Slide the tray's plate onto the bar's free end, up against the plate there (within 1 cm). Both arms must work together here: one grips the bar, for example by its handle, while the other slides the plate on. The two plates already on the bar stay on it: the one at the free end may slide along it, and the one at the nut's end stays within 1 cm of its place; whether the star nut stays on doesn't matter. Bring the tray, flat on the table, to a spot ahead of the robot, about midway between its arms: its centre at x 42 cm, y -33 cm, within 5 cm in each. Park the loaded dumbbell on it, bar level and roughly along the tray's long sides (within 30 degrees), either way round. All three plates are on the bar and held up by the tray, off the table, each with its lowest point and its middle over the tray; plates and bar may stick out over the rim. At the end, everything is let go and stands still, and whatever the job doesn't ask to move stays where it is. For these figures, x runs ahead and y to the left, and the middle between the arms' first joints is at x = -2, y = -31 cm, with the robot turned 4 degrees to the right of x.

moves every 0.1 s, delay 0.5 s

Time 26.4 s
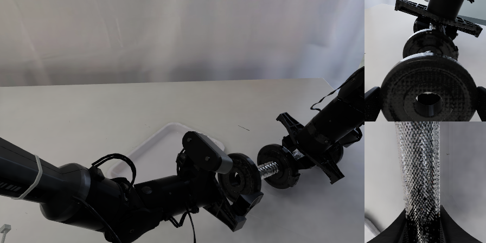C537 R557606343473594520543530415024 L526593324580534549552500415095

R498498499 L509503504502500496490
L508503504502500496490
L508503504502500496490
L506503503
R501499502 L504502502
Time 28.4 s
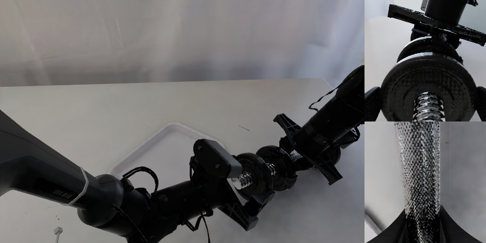C537 R555606342471594517543529415025 L533596328583523550551500414095

L496515498497500505500
R500498501 L492529496494500509500
R500498502 L492533496494500510500
R499496501499502503490 L486531493493500511500
R499495501498502506490 L482526490493500512500
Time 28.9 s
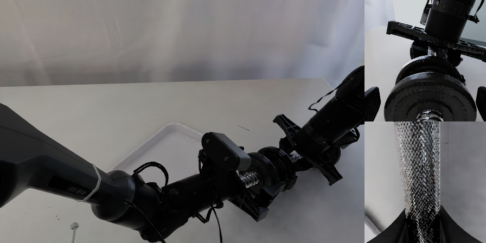C537 R555607341471594517545529415025 L538591330585516551551500414099

R499495501498502506490 L476518485493500512500
R499495501498502505490 L472508482493500511500
R499496501499502503490 L479505487495500508500
R499496501499502503490 L488506493497501506500
R499497500499503503490 L495508497498501504479
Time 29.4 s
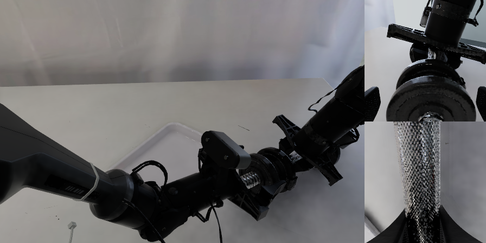C537 R555607341471594516546529416025 L536593330584520550551500414099

R499496500499503503490 L496508498499500503479
R499497500499502502490 L497507498499500502467
R499497500 L497508498499501503477
R500497500 L497508498499501502471
R500498500 L497508498500501502481
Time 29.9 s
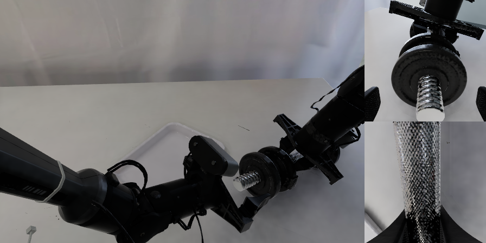C537 R554606342469594515545529416025 L529594325582530549552499414094

R499498500 L500508500499500502489
R499498500 L504506502
R500498500 L510507506499501503500
R500498500 L514508508499501504500
R499498499 L516512509498501505500
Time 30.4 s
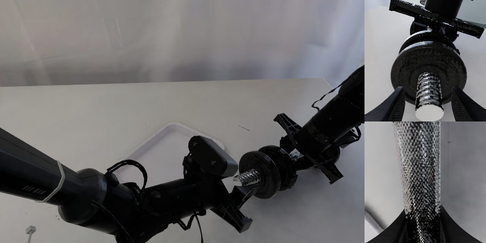C537 R554606342468593515545529415025 L529595325581531549552499414043

R500498499 L515514509497501506500
R500498499 L513514508498501505500
R499498500 L512512506498500504500
R499500499501502499490 L510510505499501503500
R498503498502502498490 L509509505
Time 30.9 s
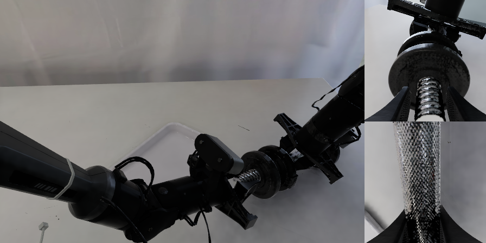C537 R554606342468593515545529415025 L532596327581532549552499415037

R497507498504502494490 L504511502499501503500
R497511497505502492490 L501513499499500504500
R498513496506502490490 L497517497498500505500
R498514495506501490490 L495520496497501506500
R499510496505501492490 L496517496498501505500
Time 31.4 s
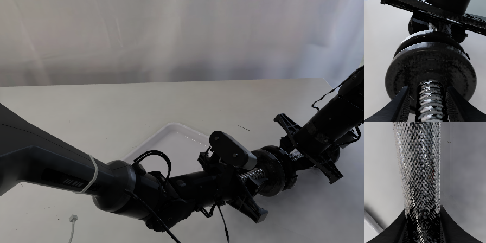C537 R554606342468594516545529416025 L537599330580536548552499415037

R500509496504501493490 L495518496498501505500
R500509496504501493490 L495517496498501505500
R500510496504500492490 L495518496498501505500
R501511496504499492490 L494519496497501505500
R501513496504499491490 L494518496498500505500
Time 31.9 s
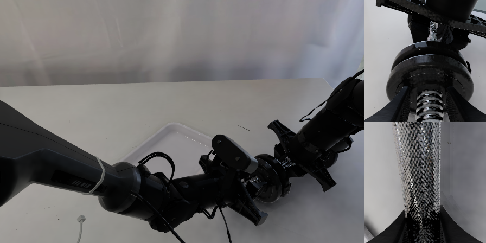C537 R553610341477595523547531417025 L536602330578540548552499415037

R501516495504498490490 L495518496498500505500
R501519494505497489490 L495517496498501505500
R502519494504496490490 L496516496498501505500
R502518494502496491490 L496516496498501505500
R502518493500496493490 L496516496498501505500
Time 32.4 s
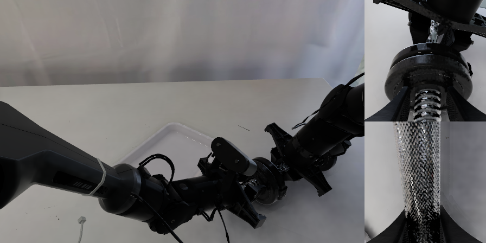C537 R552611341482595527545532417025 L536604330578541547552499415037

R502517492499496494490 L496515496498501504500
R502517492499495494490 L496514497498501504500
R502518492499495494490 L496513497498500504500
R502516493499496495490 L497510498498500503500
R503515492498496496490
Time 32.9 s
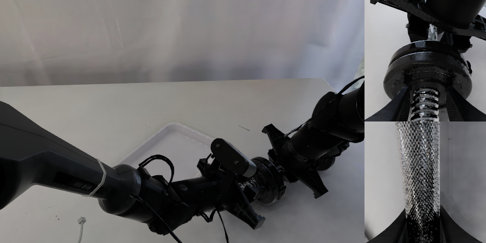C537 R551611341488594533546534418025 L536604330578542547552499415037

R504514491496497497490 L503490502502500497500
R504514491496498498490 L504487503502500497500
R504513491495499498490 L504488503502500497500
R504512491495499498490 L504489502502500497500
R504512491495499499490 L503490502502500497500
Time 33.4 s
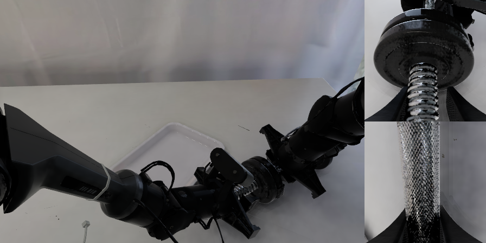C537 R551611342490593536548536420025 L533611328575549545552500414037

R503511491495499499490 L503493502
R502511491496499499490 L502496501
R502511491496499500490
R502511491495499500490
R502511491495499499490
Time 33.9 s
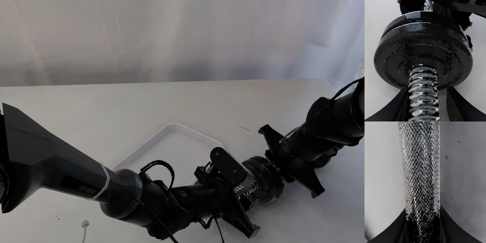C537 R551611343491592537549536421025 L534610328575547545552500414037

R502510491495500499490
R502511491495500500490
R502511491495500500490
R502510491495499500490
R501505494495500500506 L500500502
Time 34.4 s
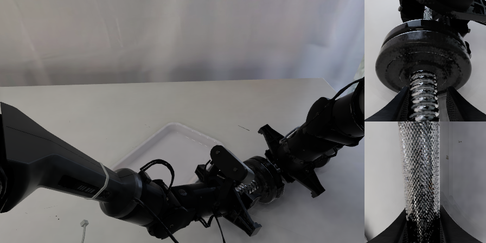C537 R551611343491592537550537422025 L534609329576546546552500414037

R500499497495500500500 L500499504
R500500496495500500530 L500499503
R500500496496500500530
R499499497497502501519 L498503501
R498499498498503502500 L498503501
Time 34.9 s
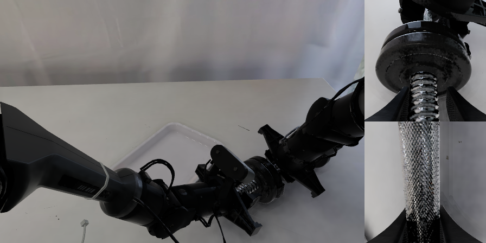C537 R551611343491592537550537422025 L534609329576546546552500414037

R498498499498504503500 L498503501
R498498499498504503500 L498503501
R498498499498504503500 L498503500
R505499504499503502500 L499503500
R512499509 L499502499
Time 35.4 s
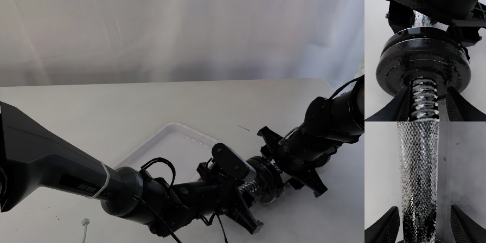C537 R551612342492594535554533423054 L535608329577545546551500414037

R522499515 L499502499
R526499516500501499500
R524499515
R516500509
R514500507
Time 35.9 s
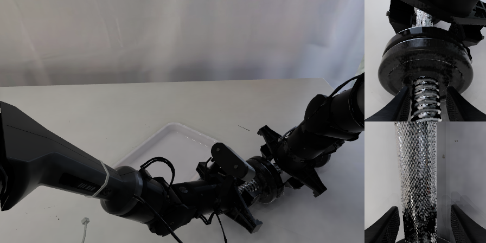C537 R552611342492594533552532421054 L535608330577545546551500414037

R513500506
R513500507501500499500
R512500506
R511500506
R511500506
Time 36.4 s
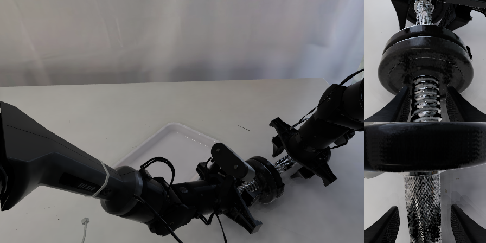C537 R559611348492594533550533420054 L535608329576545546551500414037

R510500506
R510500505
R507500504
R505500502
R503500501
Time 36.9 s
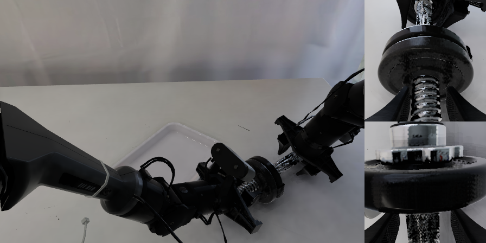C537 R563611350493594534550533420054 L535608329576545546551500414037

R503500500
R503500500
R503500500
R502500500
hold
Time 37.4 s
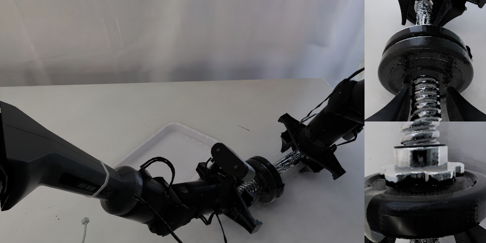C537 R565611352493594534551533420054 L535608329576545546551500414037

hold
hold
R500500500500501500460 L500500500500500500463
R500500500500501500460 L500500500500500500463
R500500500500501500460 L500500500500500500476
R500500500500501500476 L501500500500500500475
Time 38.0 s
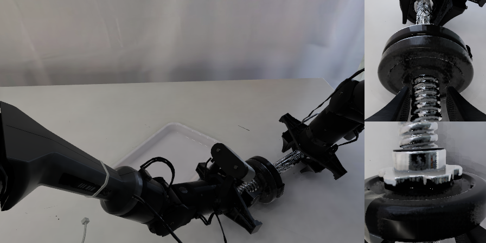C537 R566611352493594534551533420054 L535608329576545546551500414037

R500500500500500500476 L501500500500500500475
R500500500500500500476
R499498501 L502495501501500499490
R499497502501500499490 L504490502502500497490
R499491504501500498490 L507481503504500494490
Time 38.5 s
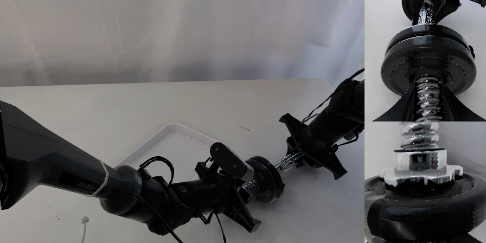C537 R566611352493594534550533420025 L534608330576546546552500415026

R499486506502500497490 L510472505505500492490
R499480509503500497490 L512463507506501491490
R499473511504500497490 L514453509508501490490
R499466514504500498490 L514444509509501489490
R498459517506500498490 L514435509510501489490
R494452520508499499490 L510428510511500489490
R494453521510499499490 L510429512512500488490
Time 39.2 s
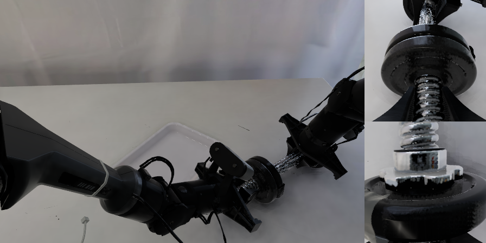C537 R566611351495594532550531419025 L534608330576545546553498415025

R491446525512498499490 L509421514513500486490
R494446528515498499490 L512422516514500485490
R496447529516498499490 L514424517514500484490
R499447530518499499490 L516426519515500483490
R500448531518499499490 L517427519515500482490
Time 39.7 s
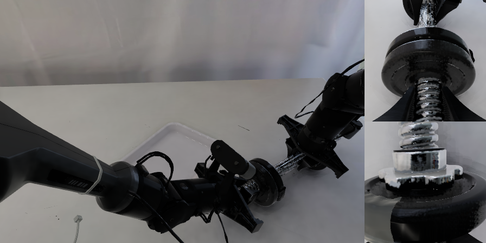C537 R565611349496597523551522417025 L533607328575550544553496415025

R500448531518499499490 L517427519515500482490
R500448531518499499490 L517426519515500482490
R500451529517499499490 L517430518515500483490
R488451527515497498490 L507430515512499483490
R476456524512495498490 L496434510509497484490
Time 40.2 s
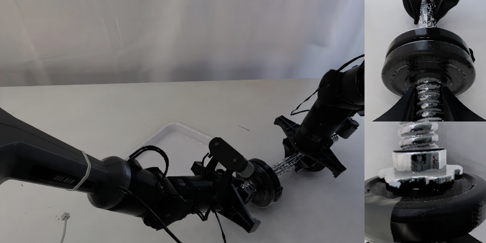C537 R563610348496598519551519416025 L532606327573553543553497415025

R478471517508495499490 L496447505506497485490
R471480515506494500490 L490457503504496486490
R465484515505493500490 L487462502504495487490
R459483516504493499490 L481463502504494487490
R467486516505494499490 L488466504505495487490
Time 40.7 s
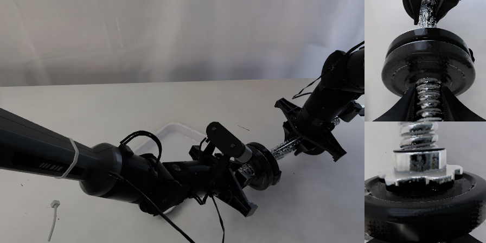C537 R562600353496596528551526418025 L530597332574548548553503415025

R466487517506494500490 L487468505506495488490
R462488517505494500490 L485470505506495488490
R457487517504493500490 L480472505505495488490
R467489515505495501490 L488472505506496488490
R467490515505496501490 L488472506507496489490
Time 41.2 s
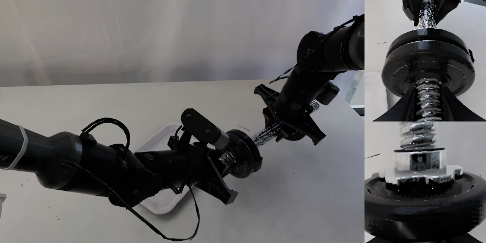C537 R550594357495596529557527422025 L520591333571546553559502419025

R462491514505495501490 L486473506507496489490
R456491516505494501490 L480473506507495489490
R452491517505494502490 L476473507507495489490
R451491517505494502490 L475473508508495489490
R453490516505494502490 L477472508508495489490
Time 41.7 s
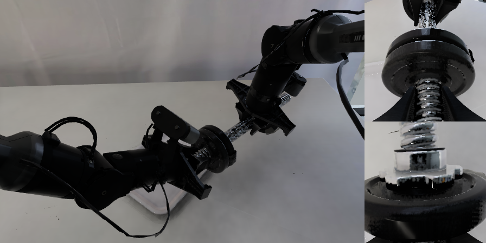C537 R537592360493596529563526427025 L508589334567546558565502424025

R453491516505494501490 L478474508508495489490
R453491515505494501490 L479475509508495489490
R454492515505494501490 L479477509509495489490
R454495515505494502490 L479481509509496489490
R455498514504494502490 L479485510510496489490
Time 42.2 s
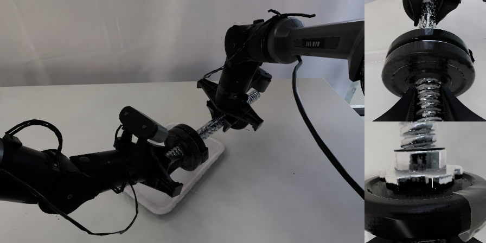C537 R520592364491596528569526433025 L494589336561546564571502430025

R469496511504496502490 L491482508510498489490
R477498509504498502490 L498485507510499490490
R483501509504498502490 L502490508510500490490
R488504508505499502490 L507494508510501490490
R491507507505500502490 L509498506510502490490
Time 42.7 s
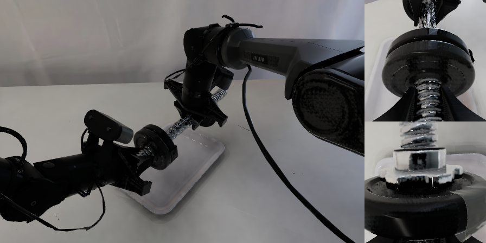C537 R502594368488596527576526440025 L479591337555547570578502437025

R493508506505500502490 L511499505508502491490
R494507505505500502490 L511499505507502492490
R495508503504500503490 L510501502506502494490
R496510500504500504490 L508504500505502494490
R497510499503499504490 L507505498504502495490
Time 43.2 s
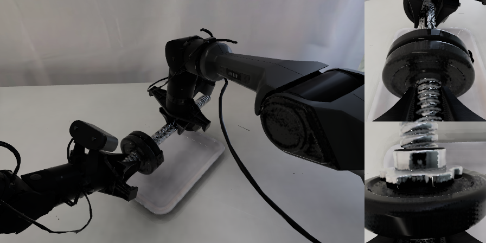C537 R495600370488596526578526443025 L473596338552545572580501441025

R497508498503499504490 L505504497503501495490
R498502500504498503490 L505501498503501495490
R498502500503498503490 L504501498502500495490
R499505499502498502490 L504503497501500495490
R499508498501497501490 L503506496500499495490
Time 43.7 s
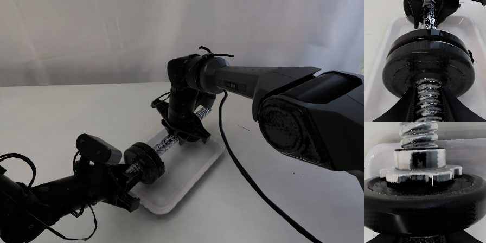C537 R495609369487596525577525441025 L473604338553548570580501439025

R500510497 L503508495499499496490
R500513497 L502510494498499496490
R501515495500498501490 L502512493497499496490
R501515495 L501513493497499496490
R501515495499498500530 L501512493497499496530
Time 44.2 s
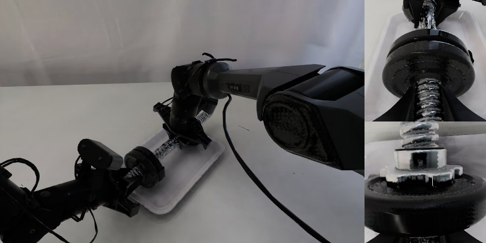C537 R495610368485595527576529441025 L473606337553547570579503438025

R501515495498498500530 L501511493496499496530
R502516494497499500524 L500515491495499498524
R506533488493500497505 L496528487491500502506
R508545483490500495500 L494534485489500504500
R510548481488500494500 L492539484488500506500
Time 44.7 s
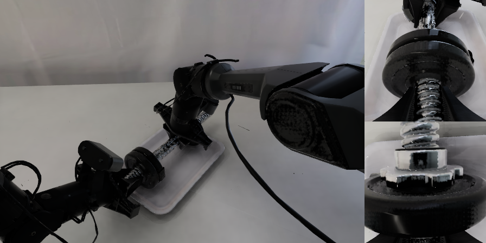C537 R495610369483594529576532443027 L473605338553545571579504438028

R509542483489500495500 L491538484488500507500
R506528487492500496500 L491538484488500507500
R504513492496500497500 L492538484487500507500
R502503496 L492538484487500507500
R502501497 L492535485489500507500
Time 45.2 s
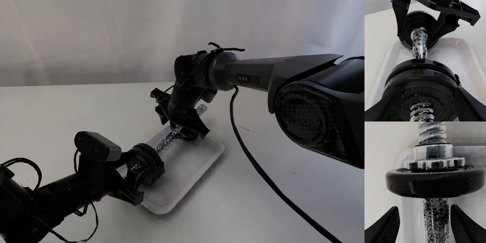C537 R493603372478591536575539446053 L476598340557534575579502439054

R502501498 L492529486490500506500
R502501498 L493521488493500505500
L495513492495500503500
L498506496
L499502499
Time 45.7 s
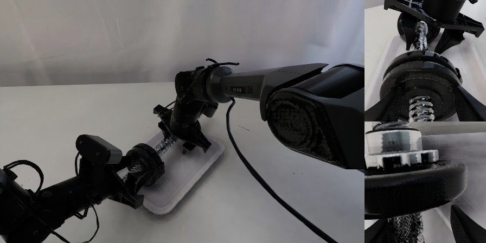C537 R495612368481594530576533444053 L476601340556537574579501439054

hold
hold
hold
R502493497 L498491498
R503486495 L496483495
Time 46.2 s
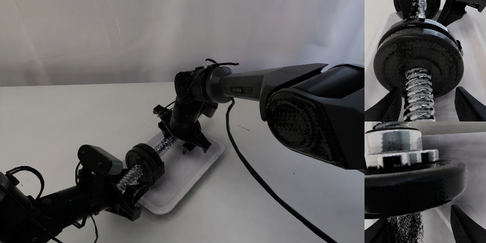C537 R495612368481594530576533444053 L474607336554545571579500439054

R506473490 L493467490
R508462487 L491455487
R511454482 L487447484
R515451478 L483444481
R514460481 L487462486
R510470488503500502500 L492482493
R507478495503500502500 L497495498
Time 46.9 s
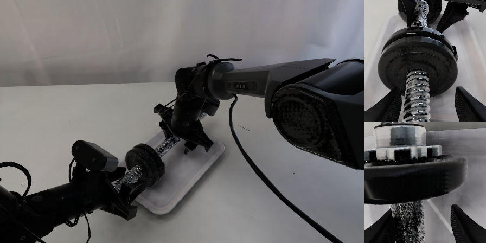C537 R496608365483594528576531443054 L473601334554546570579500439054

R505483498 L498496501
R504485499 L499495501
R503486500 L499495502
R503486500502500502500 L499496502
R503486501502500502500 L500497501
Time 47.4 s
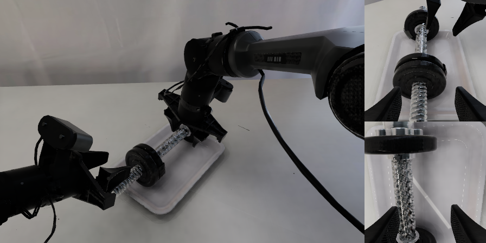C537 R501594356483595527576530443054 L469586328555546570579500438054

R503486501503500502500 L500498501
R501488502503500502500
R500490503503500502500
R499492505503500502500
R499493505503500502500
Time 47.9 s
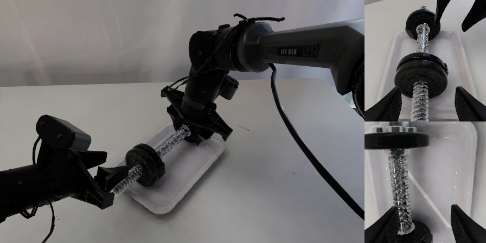C537 R503590353483595526576529443054 L468586328554546570579500439054

R499493505503500502500
R499493506503500502500
R499493506503500502500
R498495505
R498496504
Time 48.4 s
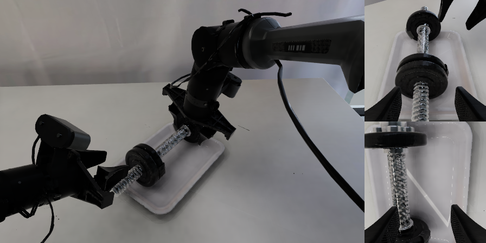C537 R504589352483595526576530443054 L468585328554546570579500439054

R497497503
R498498502
hold
hold
hold
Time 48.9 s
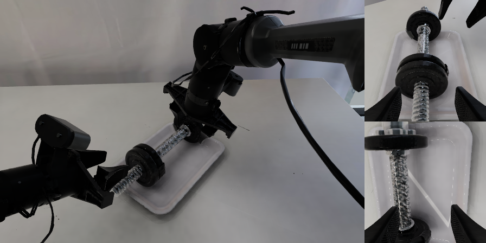C537 R504588353483594528576531443054 L468585328554546571579500439054

hold
hold
hold
hold
hold
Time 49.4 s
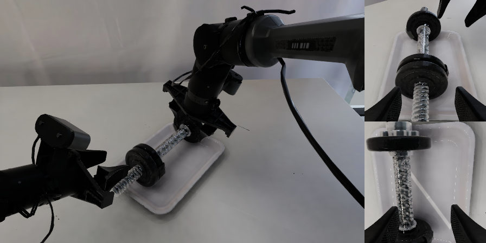C537 R504587353482594529576532443054 L468585328554546571579500439054

hold
hold
hold
hold
hold
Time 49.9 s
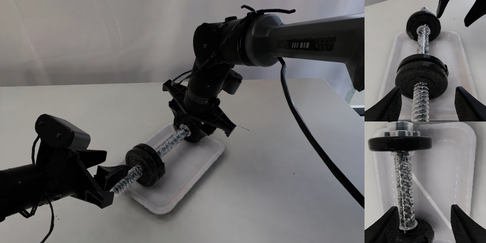C537 R504587354482594529576532443054 L468585328554545571579500439054

done
